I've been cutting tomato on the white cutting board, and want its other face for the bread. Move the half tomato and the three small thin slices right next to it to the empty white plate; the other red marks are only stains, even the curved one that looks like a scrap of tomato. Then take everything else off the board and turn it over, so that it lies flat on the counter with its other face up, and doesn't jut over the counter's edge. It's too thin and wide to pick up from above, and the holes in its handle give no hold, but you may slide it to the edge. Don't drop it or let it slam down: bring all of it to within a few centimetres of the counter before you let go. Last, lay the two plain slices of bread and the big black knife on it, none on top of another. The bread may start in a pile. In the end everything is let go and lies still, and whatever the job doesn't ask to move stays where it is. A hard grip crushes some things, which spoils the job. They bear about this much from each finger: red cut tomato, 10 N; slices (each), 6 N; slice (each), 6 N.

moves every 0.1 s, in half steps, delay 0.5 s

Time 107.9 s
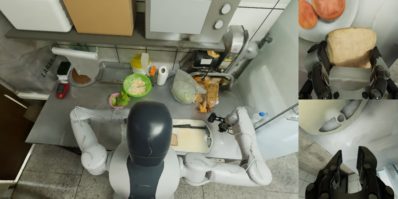C559 R637756340500600499563500577030e629689262 L493775349526596506524500403079e400697338

L627510462500510496500
L627510464502510496500
L629508462502510496500
L627510462500510496500
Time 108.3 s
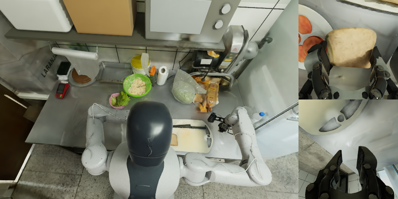C559 R637756340500600499563500577030e629689262 L519775342529596505516500401079e422703345

L627512464500510496500
L617520467500508496500e605524446
L605524468500506496500e597526439
L570534477
